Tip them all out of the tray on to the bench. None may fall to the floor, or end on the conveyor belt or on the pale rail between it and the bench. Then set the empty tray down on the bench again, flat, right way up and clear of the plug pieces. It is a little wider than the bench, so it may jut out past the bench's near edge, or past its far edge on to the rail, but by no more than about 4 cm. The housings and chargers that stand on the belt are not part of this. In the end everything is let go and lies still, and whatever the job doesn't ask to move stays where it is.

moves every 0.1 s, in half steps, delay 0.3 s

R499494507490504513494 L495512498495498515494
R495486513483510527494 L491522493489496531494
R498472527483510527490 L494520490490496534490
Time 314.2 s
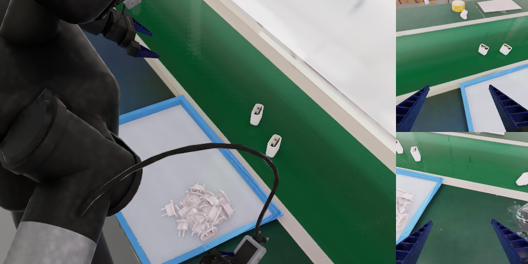C549 R533711341556559558573497432104e456627264 L470681488579557520527497404103e360655446

R498474527480508526493 L494520492490496532493
R499476529480508526490 L494522490490496532490
R499476529482508525493 L492524492490496532493
R497482529483508527490 L492524492490496532491
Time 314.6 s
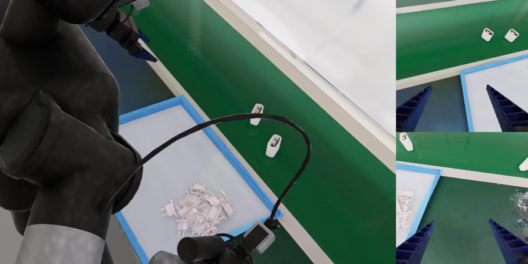C549 R531710343547575545568501427094e465627264 L468685487565574518531496405093e366653457

R497484529482508525493 L491524493489496531494
R499488529483508522490 L492524492489496531490
R499490529484508524493 L491524493489496531493e548452558
R498494527482508525491 L492524492490496528490e542446554
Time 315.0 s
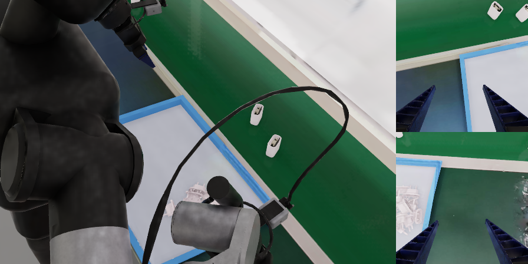C549 R530707348533589531562504421081e485631269 L466690485544589513536496407081e377649471

R499496529483508522494 L488526496493496529493
R497502529485508521490 L489526494490496528490
R496504528485508521493 L491524493490496528494e550474527
R496508526485508521490e557494563 L491526493491496525491e548470526
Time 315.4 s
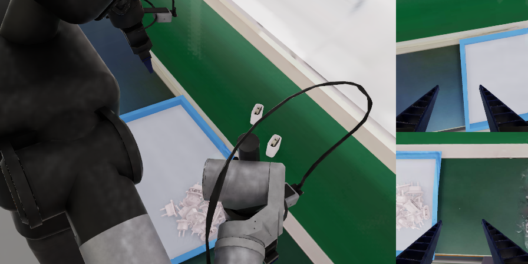C549 R528705353517597517556504417069e503636282 L463696483524597507539497408069e387642481

R496510526485508521493e554482558 L490524498493496525493
R500512520485508517490 L489526494492496523490
R495514519485508517494 L492524490491496521493e541486509
R493516520487506516491 L490524491493498520491e533480512
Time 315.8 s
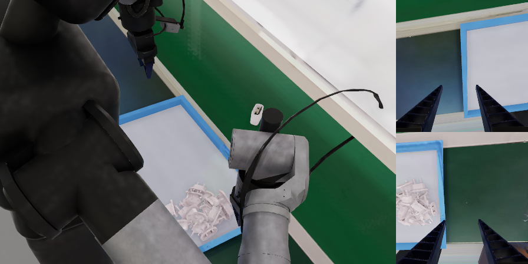C549 R527706358501600505550504413057e514640295 L461701482505600501542499409057e397638486

R496518521491506515493e528484540 L490524498496498517494
R494518518495502509490e525474524 L491526493498498510490
R501518513498500501493 L491526493499498503493
R496520517500500500490 L491526493500500500490e493478509
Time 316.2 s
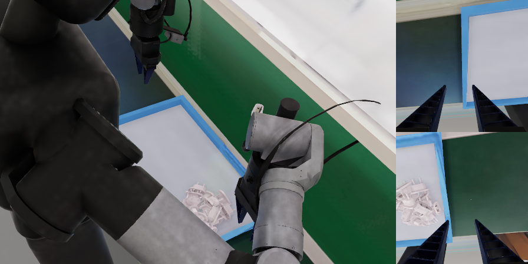C549 R525709363489599497545502411045e520641306 L459706480490599496544501410045e405636487

R497522519500502500493 L490528491498500501493e496472512
R496520517e511488517 L489524494
R496520517e513484516 L489524494
R499522513 L489526494
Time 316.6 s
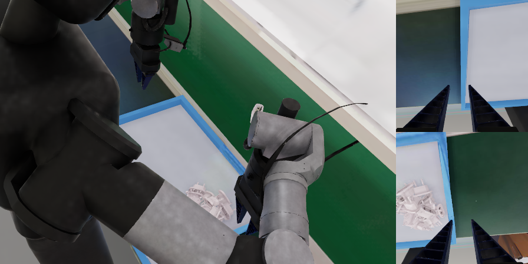C549 R525713366487599495545502411032e522639310 L458711479488599495545500411032e405636487

R497522514 L490526491e499496503
R499514507 L493516494e502488506
R499512507 L495512498
R498516510e505496513 L496516495
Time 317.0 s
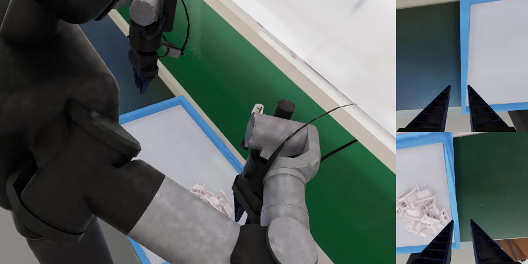C549 R524718369487599495544502410031e524638313 L456716478488599494545500411031e404635488

R498514510e508494514 L493518494
R500512506 L491518495
R499514507 L494516496
R497514508 L494514496
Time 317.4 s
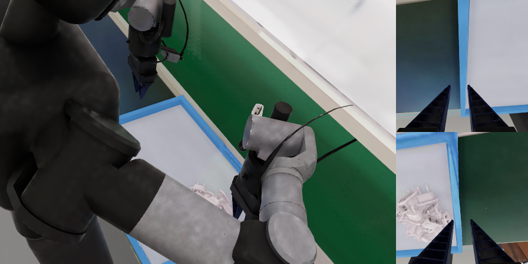C549 R524721371487599496544502410031e524639315 L455719477488599494544500410031e404635488

R499510507 L496514495
R500510506 L494514496
R500510506 L495512498e503496501
R500508504 L495510498e503496503
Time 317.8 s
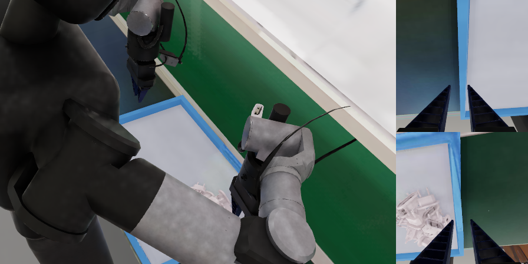C549 R523723372487599495544502410031e524640317 L454722476488599494545500410031e404636487

R500508504 L497508499
R500510506 L497510497
R498508505 L497508497
R500506504 L495508498
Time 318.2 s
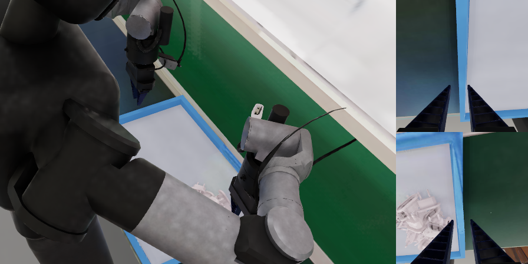C549 R523725373487599495544502410031e524641318 L453724475488599494545500410031e404636487

R500508504 L497510497
R500510504 L497512497
R500510504 L497512497
R500508504 L495512498
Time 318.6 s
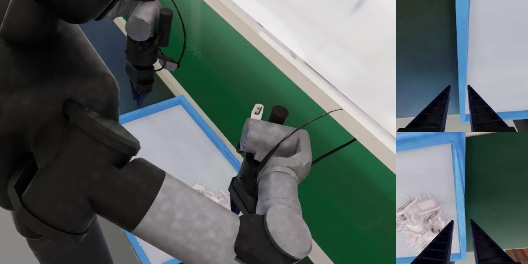C549 R523727374487599495544502410031e523641319 L453725475488599494545500410031e403636487

R498508505 L494510496
R500504504 L497506497
hold
hold
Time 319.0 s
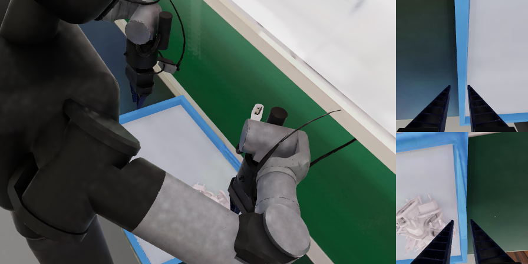C549 R523728375487599495544502410031e523642320 L453727475488599494545500411031e403637487

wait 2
R499504498 L497504499
R497508499 L497508499
R497510497 L497510497
R494512496 L497510497
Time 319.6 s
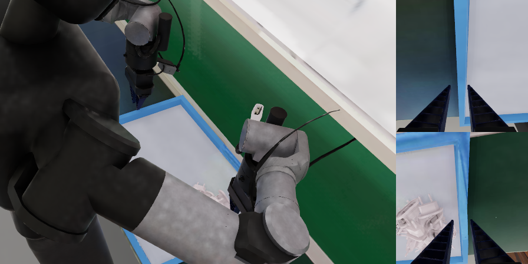C549 R523729375487599495544502410031e523643320 L453728475488599494545500411031e403637487

R496512495 L497510499
R494510496 L497508499
R497508497 L497506499
R497508497 L497508499
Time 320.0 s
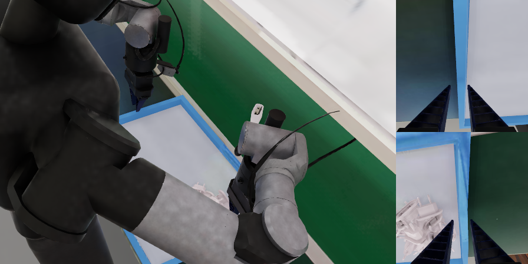C549 R522730375487599496544502410031e522643320 L452729474488599494545500411031e403638486

R499510498 L497510499
R497512499 L497510499
R497512499 L500510500
R498512496 L500510500
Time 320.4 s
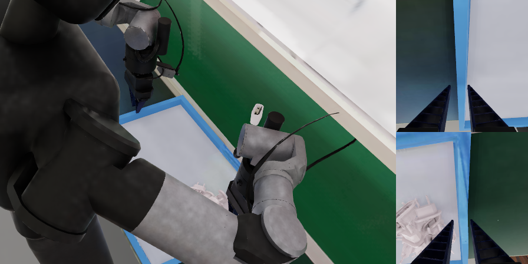C549 R522732375487599496544502410031e522644320 L452731474488599494545501411031e403639486

R498512496 L500510500
R497510497 L500508500
R497510499498500501493 L497508499501502502494
R499510498498500501493 L497510499501502502494
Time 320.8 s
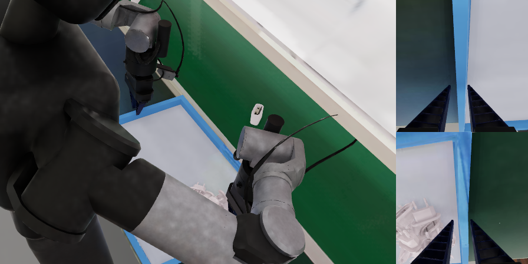C549 R522734375487599496544502410031e522645321 L452733474488599494545500411031e403640485

R499510498 L500510500
R500510500 L501508502
R497506499 L501506502
R497506497 L501506502
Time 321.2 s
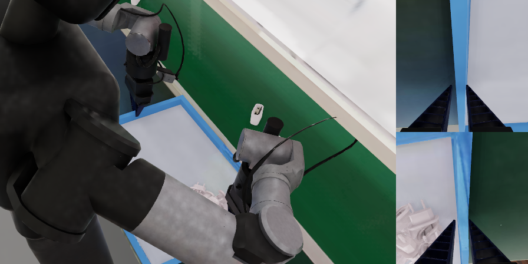C549 R522736375487599495544501410024e521646322 L451735474487599495544501410025e404641485

R497508497 L498506501
R497506497
R497504497
hold
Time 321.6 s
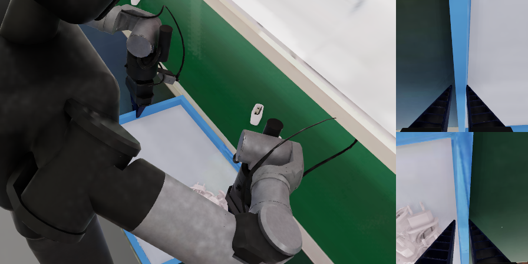C549 R522737375487599495544501410024e521646322 L452736474487599495544501410025e404642484

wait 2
R497500499500500500476 L500500500500500500476
R499500498500500500476 L500500500500500500475
R498502501500500500483 L498500505502500499484
R498502501500500500483 L498500505502500499484
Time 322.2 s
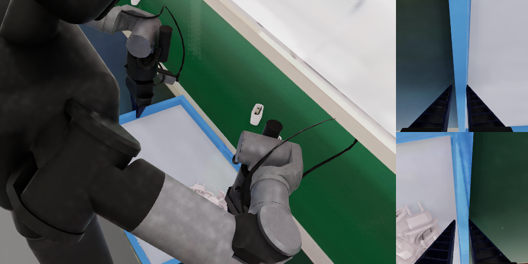C549 R522737375487599495544501410021e521646322 L452736474487599495544501410021e404642484

R498502501500500500483 L499500503500498500483
L499500503
L498500505
L498500505
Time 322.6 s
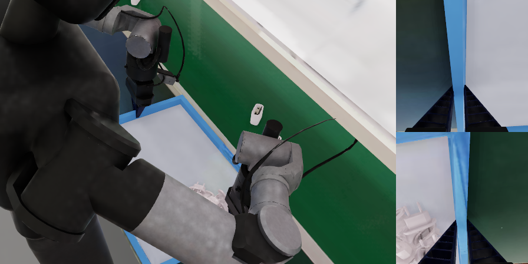C549 R522737375487599495544501410017e521646322 L452736474488599494544500410018e404642484

L497500503
L497500503
L500500504
L500500504
L497500503
R507494506502500499490 L506494510502500499490
R515488511 L517488515504500498490
R522484517503500497490 L523484519503498497490
R525482513 L524484516
R547464519506500489490 L546468522506500489490
R572444526511500480490 L573450530512500482490
R584434530514500477490 L585442532514500477490
R580438525512500478490 L581444527514500477490
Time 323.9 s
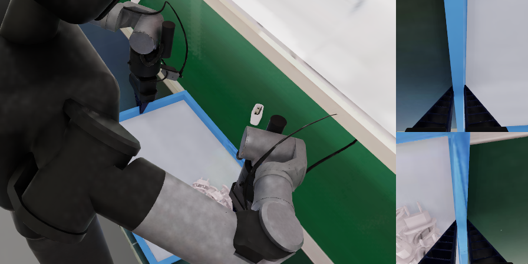C549 R525735377489599497544502410017e522644323 L456734476490599496544501410018e406641485

R574442521512500478490 L575446523514500477490
R572442522513500479490 L573448524514500477490
R564448519511500480490 L565452521511500480490
R561450516511500480490 L562456518511500480490e510502498
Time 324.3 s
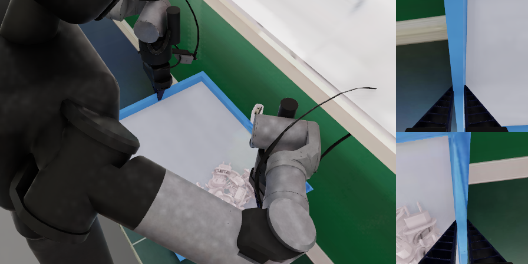C549 R541723383504600506545503411017e525639320 L471724482504600506544503410018e408638486

R553456513510500483490 L554460514510500483490e507506497
R547460509509502485490e501494487 L548464510508500484490
R542462508509502485490e499496487 L541468511507498486490
R540466507507500486490 L538470508507500486490
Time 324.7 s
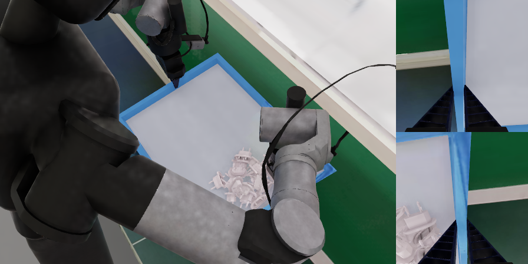C549 R553714386517597514545505411018e526635317 L483715486518597514545505411018e410637487

R535470505506500489490 L535472507508500488490
R529472503506500489490 L531474507506500489490
R528472499506500489490 L529476501506500489490
R524476496506500489490 L524478496506500489490
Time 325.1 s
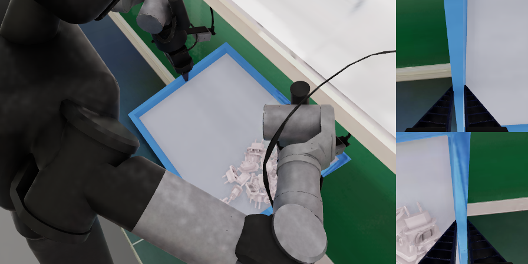C549 R560708388526595520546506411017e526633315 L491710488526594519545506411018e411637487

R520478492506502489490 L521480493506500489490
R517480489506502489490 L518482490504500490490
R505482481505500491490 L506486482505500491490
R496484476503500492490 L497486477505500491490
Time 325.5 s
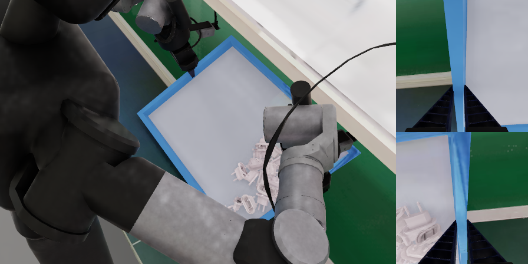C549 R564704388533591524546507411017e526631312 L496707488533591524546506411018e412637487

R492486475503500492490 L490488476503500492490
R491484478505500491490 L491486478503500492490
R492484475505500491490 L492486475505500491490
R492484475505500491490 L490486476505500491490
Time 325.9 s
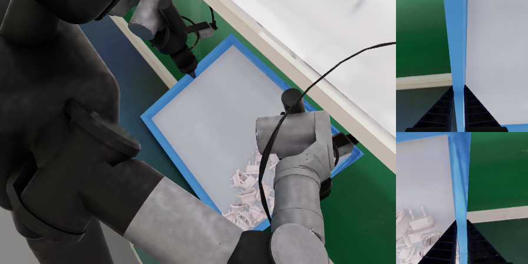C549 R564702384538589527546507412018e525630305 L496705484538588527546507412018e410638486

R491484478503500492490 L491488478503500492490
R506482482504500490490 L506484484505500491490
R521478487508500488490 L521482487506500489490
R527478487507500486490 L527482487507500486490
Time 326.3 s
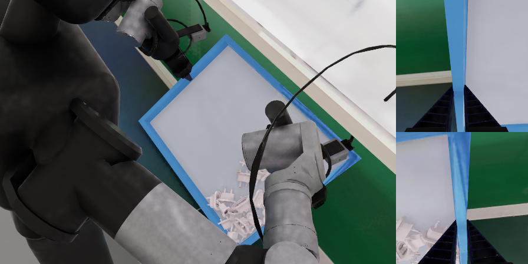C549 R562700380542586530547508412017e522627298 L493703480543586530547507412018e407639486

R527478487507500486490 L525482487507500486490
R516480480506500489490 L515484483506500489490
R507480475506502489490 L508484477506500489490
R504480472507502486490 L503484475507500486490
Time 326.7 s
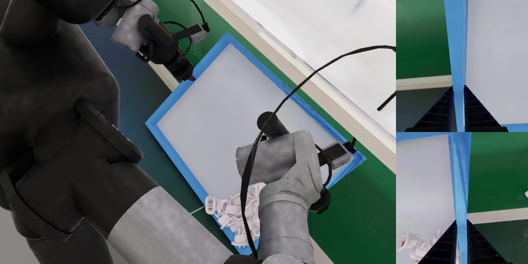C549 R565697377549580534547508412018e519625292 L497700477549580534547508412018e407641485

R502482473507500486490 L502486473505500487490e491526484
R502484473506500489490 L501488471504502490490
R507484475506502489490 L513488479506502489490
R512484478507504486490 L523486488507504486490
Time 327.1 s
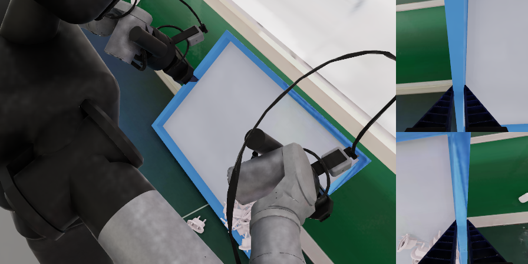C549 R566693373555574538548509413017e515621286 L498697473556574538548509413018e407644483

R514482481506504484490e476504478 L527486491507504486490
R512482482506504484490e476506480 L527488493507504486490
R501482482507506486490 L519488494507504486490
R490484480507506486490 L511488495507506486490
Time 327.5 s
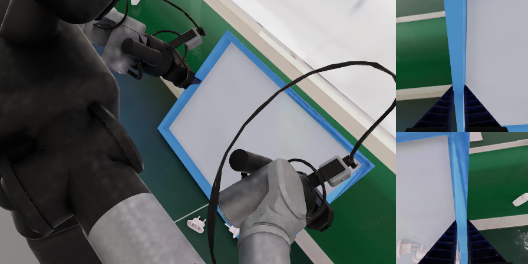C549 R567691368562567541547510412018e511618280 L501695470563567540547509412018e407648480

R485484480507506486490 L508488494506506484490
R483484481507506486490 L509488496505506487490
R482486482505506487490 L506488498505504487490
R480486484506506489490 L503488497505504487490
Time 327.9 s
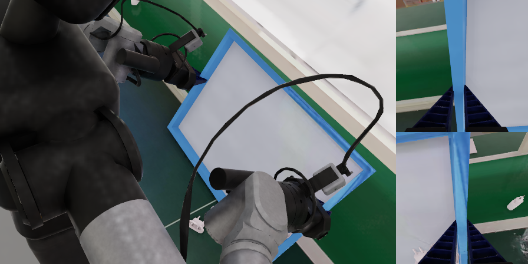C549 R566688364570558542545510411018e505619276 L505693468571558541544510411018e405650479

R480486484506506489490 L501488497506504489490
R480486484506506489490 L501488497506504489490
R479486487505506487490 L499488498505504487490
R479486487505506487490e451530486 L499488498505506487490
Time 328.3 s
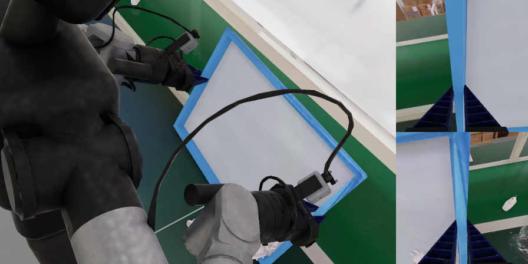C549 R562686360577549541542510410018e499622272 L506691467577549541541510410018e401650479

R479488487506504489490 L498490496504506490490
R481488486506504489490 L496490495504504488490
R480486489507502486490 L491490495505502487490e470512484
R475490487505502487490 L487492495505502487490e469512483
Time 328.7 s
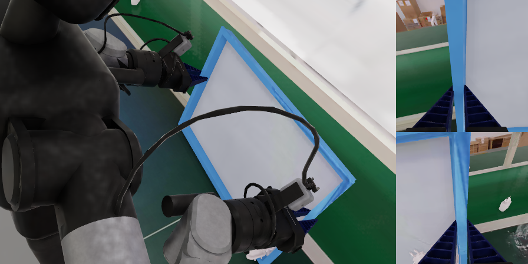C549 R557684357582541540539510409018e490628269 L505689467582541540539511408018e397650478

R475492487505504487490 L487492495505502487490
R478492490505504487490 L488492496505500487490
R478494488505502487490 L487494495504500488490
R476494488505502487490 L486496493504502488490
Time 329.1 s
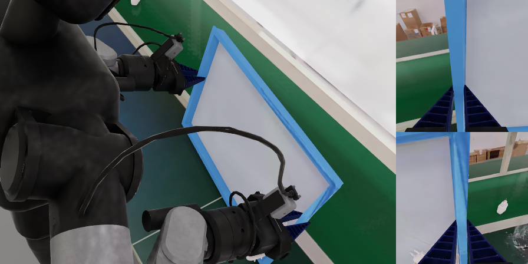C549 R553682355586531540539510408018e480631267 L503688465587531539538511408018e391652475

R475496487505502487490 L484496494505502487490
R476496488505502487490 L485496495505502487490
R476496488504502488490 L487496495505502487490
R476496488505502487490 L484496494505500487490
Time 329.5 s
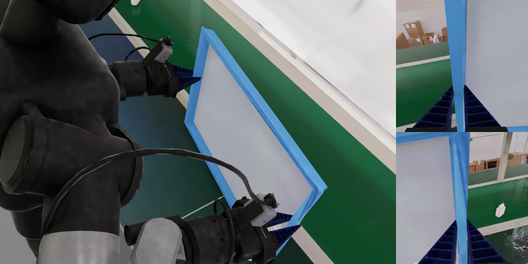C549 R548681353589521539538511408017e470634267 L500686464590521539538511408018e386653473

R476498488505502487490e459508506 L482496492505500485490
R474498489505500487490 L479498491505500485490
R476498488505500487490 L480496493505500487490
R476500488505500485490 L480498493505500487490
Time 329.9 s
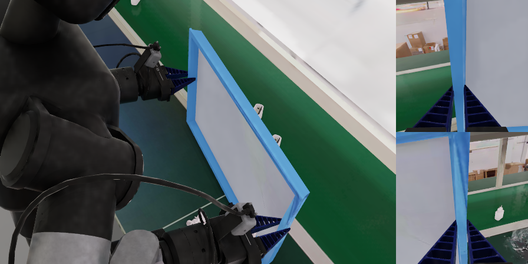C549 R542680350591510539538511408017e462636267 L497686463592511539538511408018e382653470

R474500489506500484490 L480498493505500485490
R474502489505502485490 L477500492505500485490
R476500490505502485490 L480498493505500485490
R478500488508500484490 L481494491506500484490
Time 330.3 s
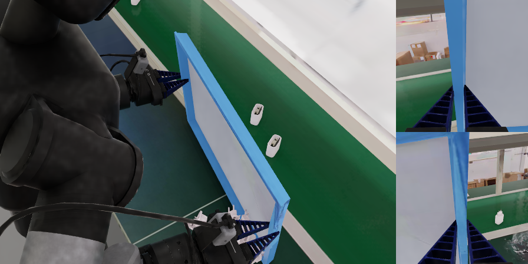C549 R537679348592499539539511409018e457638269 L492685461592499539538511408018e379655467

R479502485510500483490 L482488488510500483490
R480506484510500483490 L482488488510500483490
R481504486510500483490 L485488489510500483490
R481506486509502481490 L485488489510500483490
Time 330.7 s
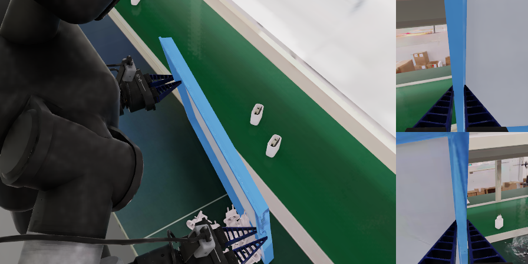C549 R531680346591487539540512409017e454641271 L487684459592487538539511409018e378656464

R481508486511502480490 L485486489512500482490
R481510486511502480490 L487486490512500482490
R484512487511502480490 L490490491511502480490
R485514489513502479490 L490490491513502479490
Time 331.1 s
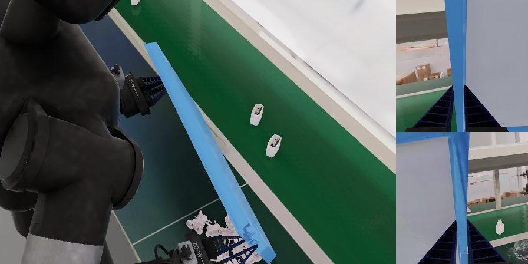C549 R527681343589473536541514410017e453647275 L484682456589473536541514410018e379659461

R487516490513502479490 L491492493514502481490
R503510501508500484490 L506492504509500485490
R518502512504500490490 L521492513505500491490
R523496514505502491490 L524488516505500491490
